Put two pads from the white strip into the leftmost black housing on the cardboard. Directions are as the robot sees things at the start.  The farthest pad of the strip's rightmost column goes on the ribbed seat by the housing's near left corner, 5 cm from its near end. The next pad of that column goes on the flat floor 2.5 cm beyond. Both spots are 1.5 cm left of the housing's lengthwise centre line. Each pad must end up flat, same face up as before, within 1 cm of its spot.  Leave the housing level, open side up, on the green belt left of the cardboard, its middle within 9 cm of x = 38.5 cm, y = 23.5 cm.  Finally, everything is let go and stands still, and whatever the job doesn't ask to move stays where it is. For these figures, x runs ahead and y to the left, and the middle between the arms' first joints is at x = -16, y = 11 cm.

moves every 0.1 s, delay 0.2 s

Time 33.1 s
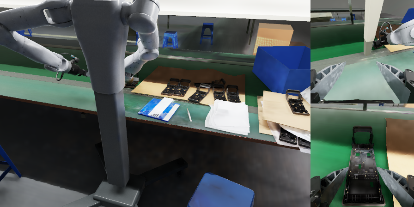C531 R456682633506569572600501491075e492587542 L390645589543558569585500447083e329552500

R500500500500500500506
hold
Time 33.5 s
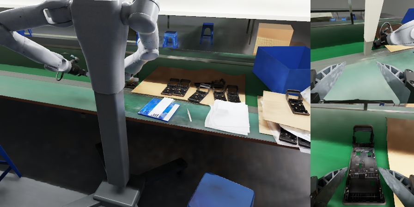C531 R455683632505569572600501492082e492587542 L390645589543558569585500447083e329552500

R500496499
R500493498
R500484495
R501477492
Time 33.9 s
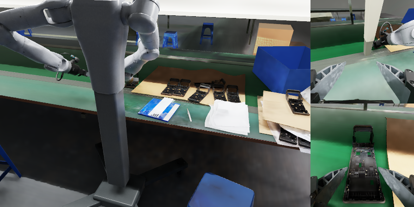C531 R455682632505570572600501492082e493586542 L390645589543558569585500447083e329552500

R500472485
R501470479
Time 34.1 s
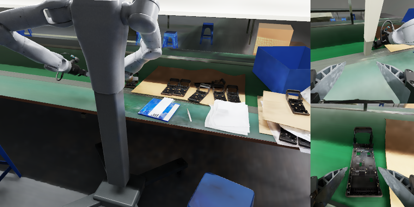C531 R455679630506570571600500492082e497585543 L390645589543558569585500447083e329552500

R500474478
R500478481
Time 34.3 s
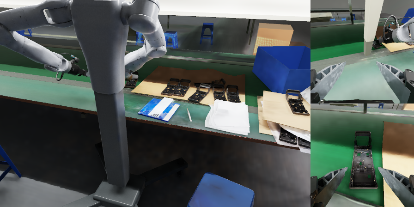C531 R455673626506570571600500492082e503583543 L390645589543558569585500447083e329552500

R500486487
R500491492
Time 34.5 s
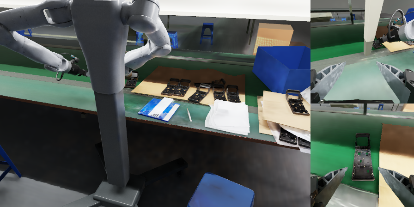C531 R455668622506570572600500492082e509581543 L390645589543558569585500447083e329552500

R502495496
R501498499
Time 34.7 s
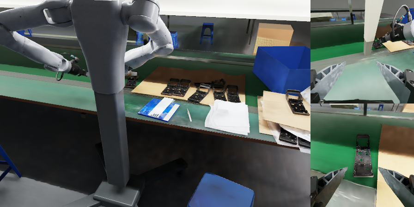C531 R454666619505570572600501492082e511581543 L390645589543558569585500447083e329552500

hold
hold
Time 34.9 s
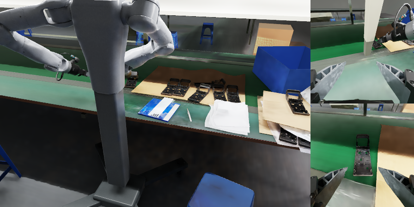C531 R454665619505570572600501492082e512580543 L390645589543558569585500447083e329552500

hold
hold
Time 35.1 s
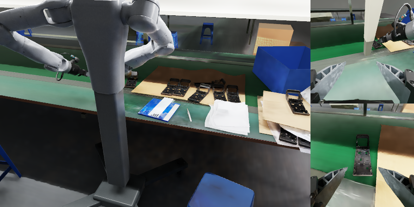C531 R455665619505570572600501492082e512580543 L390645589543558569585500447083e329552500

hold
hold
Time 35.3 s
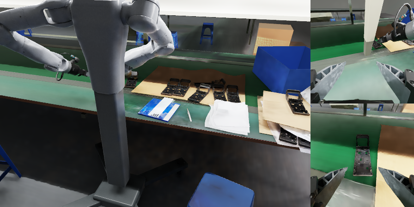C531 R455665619505570572600501492082e512580543 L390645589543558569585500447083e329552500

hold
hold
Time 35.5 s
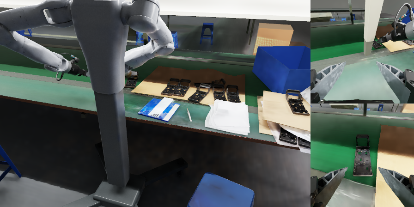C531 R455665619505570572600501492082e512580543 L390645589543558569585500447083e329552500

hold
hold
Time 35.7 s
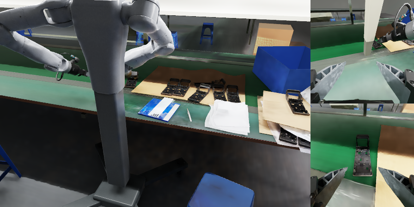C531 R455665619505570572600501492082e512580543 L390645589543558569585500447083e329552500

hold
hold
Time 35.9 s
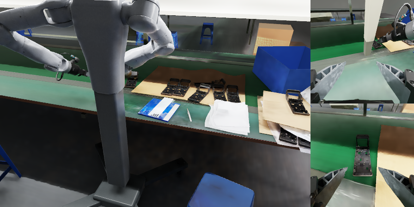C531 R455665619505570572600501492082e512580543 L390645589543558569585500447083e329552500

hold
hold
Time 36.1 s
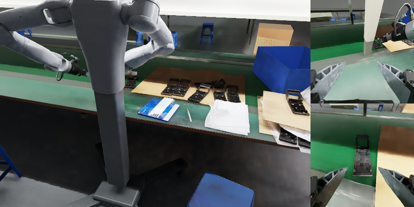C531 R455665619505570572600501492082e512580543 L390645589543558569585500447083e329552500

done
